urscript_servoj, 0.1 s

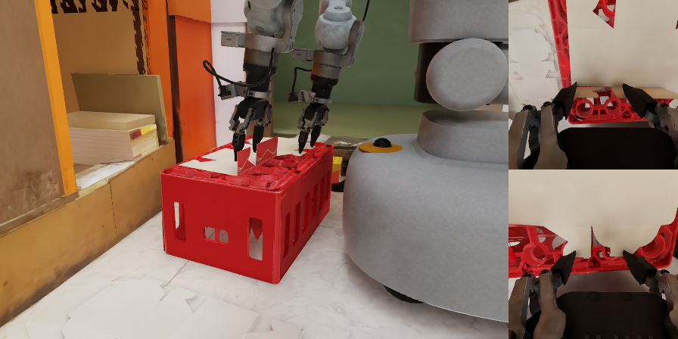R joints 12 58 -90 118 141 24 68, 286 -86 222, 20 -5 -98, -23 -97 0, 78. L joints -18 -49 83 -109 -135 18 -58, 387 117 249, 17 -3 -99, -22 -98 -1, 75. Camera 147 835 447, 28 -91 -30, -96 -29 0
servoj([0.2078, 1.0122, -1.5637, 2.0510, 2.4555, 0.4211, 1.1825]) # right
rq_move(40) # right
servoj([-0.3148, -0.8547, 1.4524, -1.9039, -2.3532, 0.3158, -1.0142]) # left
rq_move(48) # left

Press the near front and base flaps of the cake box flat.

servoj([0.2094, 1.0082, -1.5679, 2.0482, 2.4509, 0.4199, 1.1814]) # right
rq_move(43) # right
servoj([-0.2731, -0.8112, 1.4517, -1.9840, -2.2912, 0.2599, -1.0297]) # left
rq_move(49) # left
